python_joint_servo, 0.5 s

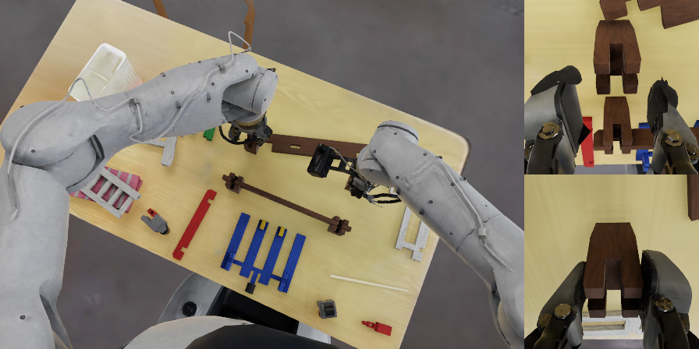R joints 5 -76 -31 -67 -13 -31 55, 467 -92 62, 2 1 -100, 100 0 2, 37. L joints 14 -59 -5 -73 1 39 -72, 465 181 90, -2 -3 -100, 1 -100 3, 46. Camera 204 42 920, 22 9 -97, 39 -92 0
right.servo_j([0.080, -1.324, -0.536, -1.166, -0.227, -0.537, 0.964])
right.gripper.move(0.037)
left.servo_j([0.248, -1.027, -0.090, -1.270, 0.023, 0.687, -1.256])
left.gripper.move(0.046)

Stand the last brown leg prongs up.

right.servo_j([0.058, -1.335, -0.541, -1.144, -0.242, -0.537, 0.947])
right.gripper.move(0.000)
left.gripper.move(0.047)
